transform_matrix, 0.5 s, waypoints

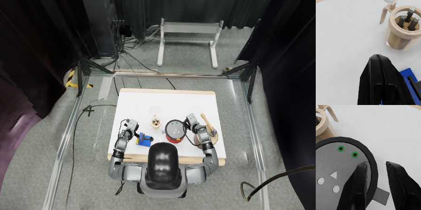R 364 -147 166, 64 47 -61, 58 -81 -2, 23. L 332 166 156, 71 -41 -57, -51 -86 -1, 0. Camera -124 22 1224, 50 1 -87, 2 -100 0
right matrix: 0.505 0.581 0.638 0.364 0.337 -0.814 0.474 -0.147 0.795 -0.024 -0.607 0.166; gripper: 0.023
left matrix: 0.483 -0.511 0.711 0.332 -0.301 -0.859 -0.413 0.166 0.822 -0.014 -0.569 0.156; gripper: 0.000

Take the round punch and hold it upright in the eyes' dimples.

right matrix: 0.557 0.596 0.578 0.359 0.402 -0.803 0.441 -0.026 0.727 -0.013 -0.686 0.158; gripper: 0.021
left matrix: 0.493 -0.503 0.710 0.330 -0.294 -0.864 -0.408 0.170 0.819 -0.008 -0.574 0.154
